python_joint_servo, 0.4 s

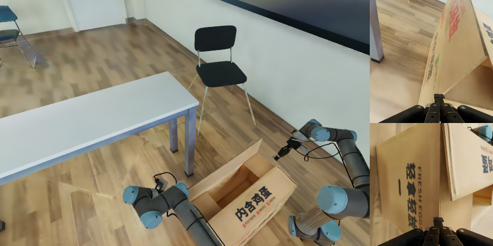R joints 50 -96 93 -57 -54 -53, 434 -334 368, 6 72 -69, -8 69 71, 0. L joints 96 -86 82 -77 -131 -101, 492 357 403, -5 -66 -75, -93 -24 27, 0. Camera 30 570 1442, 63 -36 -69, -50 -87 0
right.servo_j([0.877, -1.672, 1.630, -0.990, -0.942, -0.929])
right.gripper.move(0.000)
left.servo_j([1.667, -1.498, 1.428, -1.353, -2.285, -1.768])
left.gripper.move(0.000)

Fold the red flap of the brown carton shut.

right.servo_j([0.835, -1.752, 1.635, -0.937, -0.982, -0.958])
left.servo_j([1.606, -1.462, 1.270, -1.281, -2.171, -1.803])
